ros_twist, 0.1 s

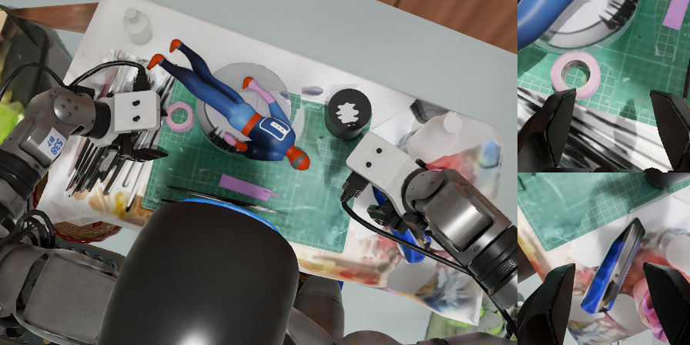R 222 -143 117, 9 24 -97, 94 -34 0, 49. L 221 178 44, 20 -62 -76, -94 -34 2, 56. Camera 66 -20 942, 16 5 -99, 31 -95 0

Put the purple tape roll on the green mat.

right_twist: {linear: {x: 0.000, y: 0.000, z: 0.000}, angular: {x: 0.00, y: 0.00, z: 0.00}}
right_gripper: {position: 0.050}
left_twist: {linear: {x: 0.014, y: 0.012, z: 0.003}, angular: {x: -0.02, y: 0.00, z: 0.07}}
left_gripper: {position: 0.057}
